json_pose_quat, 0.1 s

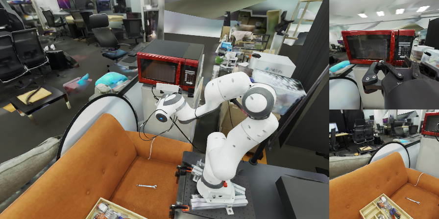R 307 -448 827, -3 -100 1, -100 3 -3, 69. Camera 166 554 1416, 16 -77 -62, -98 -20 0
{"arm": {"position": [0.307, -0.448, 0.827], "rotation": [0.504, 0.482, -0.511, 0.502], "gripper": 0.069}}

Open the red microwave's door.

{"arm": {"position": [0.306, -0.459, 0.827], "rotation": [0.505, 0.482, -0.515, 0.497], "gripper": 0.070}}
